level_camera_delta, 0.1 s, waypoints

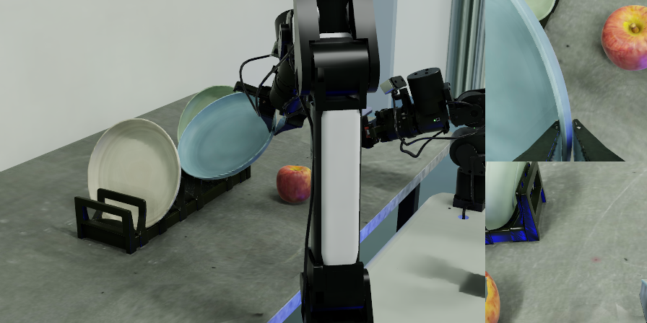R 209 461 1355, -85 33 41, 48 16 86, 84. L 54 391 1180, -20 79 58, 95 29 -7, 6. Camera 573, 0 36 93, 100 0 0

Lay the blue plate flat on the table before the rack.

R481481500499512496488 L513513479496515515494
